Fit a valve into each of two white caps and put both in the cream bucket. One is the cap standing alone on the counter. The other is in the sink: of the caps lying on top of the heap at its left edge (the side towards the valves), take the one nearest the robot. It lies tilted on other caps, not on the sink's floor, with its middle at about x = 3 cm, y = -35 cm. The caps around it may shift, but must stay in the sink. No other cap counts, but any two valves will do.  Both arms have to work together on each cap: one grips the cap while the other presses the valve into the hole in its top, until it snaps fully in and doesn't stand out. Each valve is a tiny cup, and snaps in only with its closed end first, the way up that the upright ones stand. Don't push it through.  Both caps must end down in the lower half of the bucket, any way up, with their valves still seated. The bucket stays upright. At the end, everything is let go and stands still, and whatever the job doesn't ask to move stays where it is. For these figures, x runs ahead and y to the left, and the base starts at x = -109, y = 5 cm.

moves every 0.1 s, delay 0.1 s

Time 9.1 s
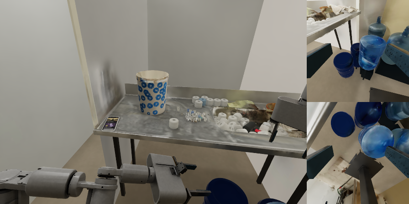C526 R625604360500600499554499416094e641550301 L538620339592534518519501402094e395595318 E500526

B519498508
B519498508
B519499508
B518499508
B518499507
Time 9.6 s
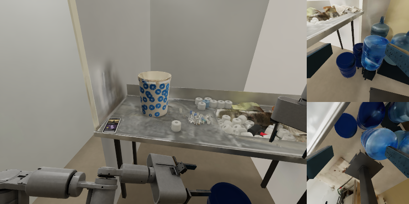C525 R629602361500600499554499416094e646547302 L542618340592534518519501402094e399593318 E500526

B518499507
B519499507
B519499507
B519499508
B519499508
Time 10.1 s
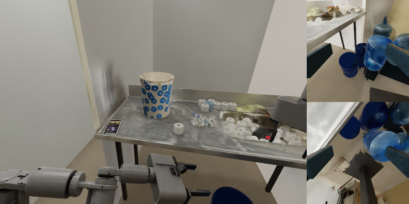C526 R634605360500600499555499417094e651551302 L547621338592534520521501402094e405596314 E500526

B519499508
B519499507
B519499507
B519499507
B519500508
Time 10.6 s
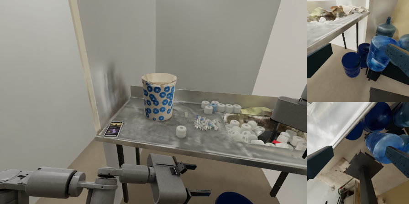C525 R629605361500600499555499416094e645550303 L542621340592534519520501402094e399595316 E500526

B518500508
B518500508
B518499508
B519499507
B519499507
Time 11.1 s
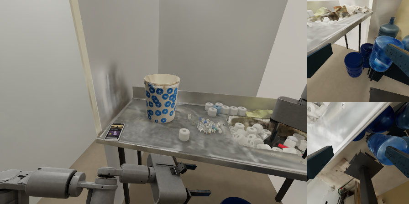C525 R631605366500600499555499416094e648550307 L544621344592534519520501402094e402595321 E500526

B519499507
B519499507
B519499508
B519499508
B519499508
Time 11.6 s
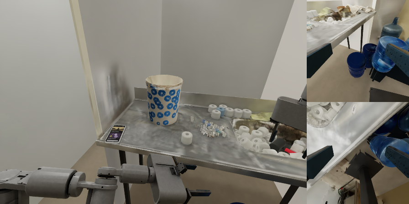C526 R625606358500600499554499416094e642552299 L538622337592534518519501402094e396597315 E500526

B519499507
B518499507
B518499507
B518499507
B519499508
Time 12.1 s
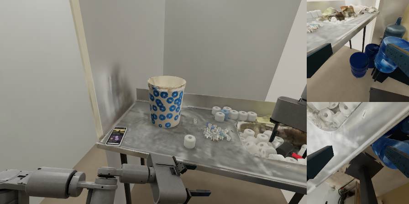C524 R627599359500600499554499416094e643545300 L540615338592534518519501402094e397590316 E500526

B519499508
B519499508
B519499508
B519499507
B519499507
